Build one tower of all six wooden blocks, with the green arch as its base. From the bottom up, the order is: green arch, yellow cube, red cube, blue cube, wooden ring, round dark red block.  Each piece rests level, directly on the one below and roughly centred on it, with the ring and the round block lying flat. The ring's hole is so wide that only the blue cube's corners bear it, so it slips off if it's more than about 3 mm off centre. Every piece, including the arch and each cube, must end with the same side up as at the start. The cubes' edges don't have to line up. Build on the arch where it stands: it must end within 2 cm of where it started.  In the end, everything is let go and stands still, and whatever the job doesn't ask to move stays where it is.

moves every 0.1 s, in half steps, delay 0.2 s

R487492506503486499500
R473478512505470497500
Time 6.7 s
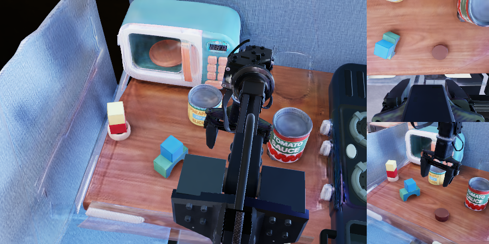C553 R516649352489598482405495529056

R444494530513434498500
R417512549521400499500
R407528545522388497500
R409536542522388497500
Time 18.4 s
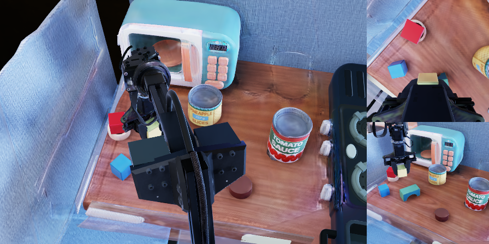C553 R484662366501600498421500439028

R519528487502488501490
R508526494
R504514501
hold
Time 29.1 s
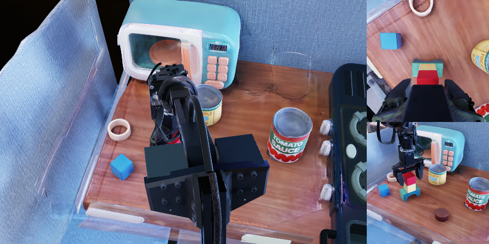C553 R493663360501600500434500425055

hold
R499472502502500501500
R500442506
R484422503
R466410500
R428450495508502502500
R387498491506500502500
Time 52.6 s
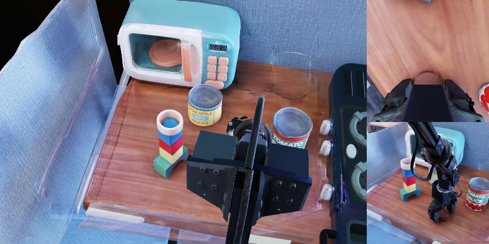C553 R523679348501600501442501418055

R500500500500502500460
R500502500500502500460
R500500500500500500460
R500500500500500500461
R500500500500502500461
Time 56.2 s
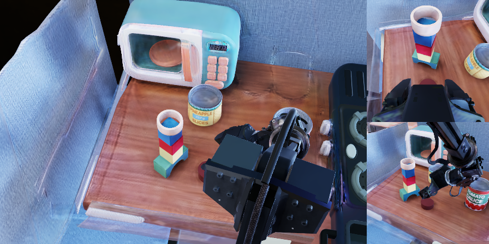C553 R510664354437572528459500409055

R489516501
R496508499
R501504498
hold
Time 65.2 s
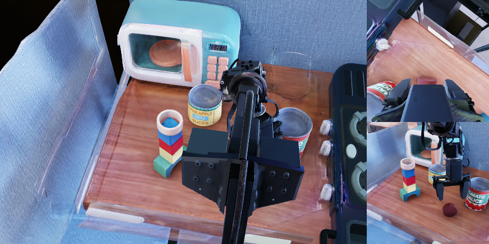C553 R533661352518591463591499542055

R492522504464498482500
R496512501480500489500
R496504501495498496500
R498496499
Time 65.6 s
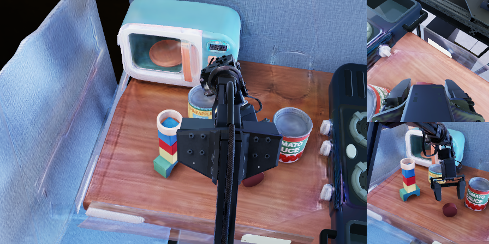C553 R532665353530573439590500544055

R497494501
R497494501
R498494499
R498494499
hold
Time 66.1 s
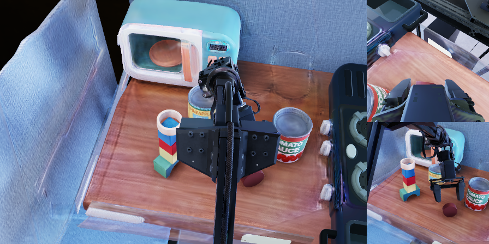C553 R532665354531572438590500544055

hold
hold
hold
R505528504
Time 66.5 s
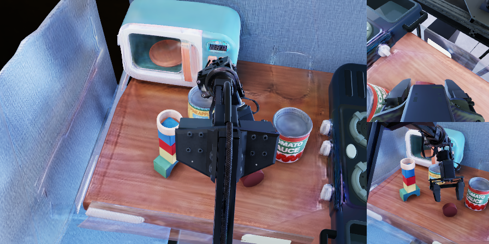C553 R532665354531572438590499545055

R512554508504502499500
R510558509
R507550504
R505536504
R503528503
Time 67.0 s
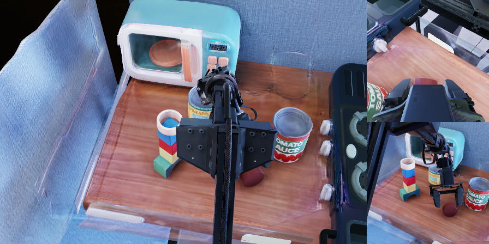C553 R532672354532571437590499544055

R503518503
R503510505
R503508503
R503508503
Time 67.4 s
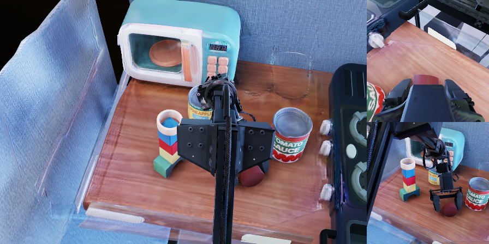C553 R532675354532571437590499544055

R503508503
R503508503
R504504501
hold
hold
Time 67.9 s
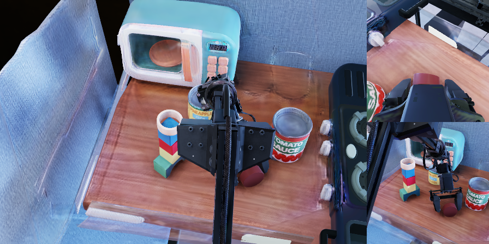C553 R532676354532572438590499544055

hold
hold
R500500500500500500460
R500500500498500499460
R500500500498500499460
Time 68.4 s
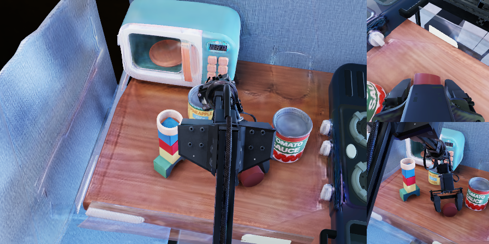C553 R532676354532572438590498544048

R500500500500500500461
R501500498500500500461
R501500498498500499461
R496490494503498509490
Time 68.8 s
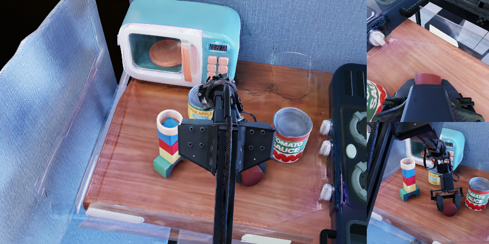C553 R532676355532572438590498544040

R489478490509496518490
R492472499529492526490
R494472500541492535490
R496470501544490538490
R498470499546490538490
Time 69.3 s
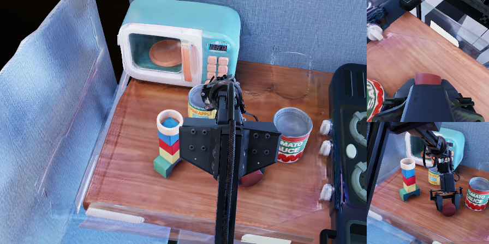C553 R532675354525582448587504549040

R497472497547490536490
R497472495545492536490
R496474494545492536490
R494480492545492536490
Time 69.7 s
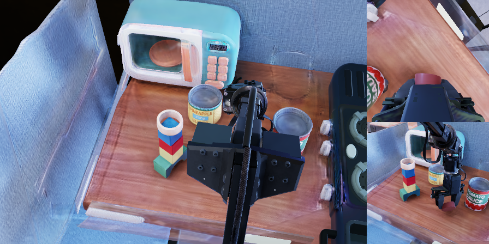C553 R530672354502598479579511560040

R495486490545492536490
R496490488545492536490
R496502488543494537490
R497514489538496538490
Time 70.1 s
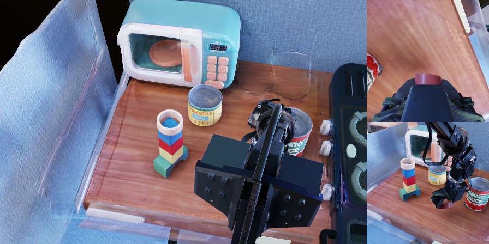C553 R528671353474596509569511571040

R497516489538494540490
R493516489536492543490
R494528487521498532490
R497538491507502517490
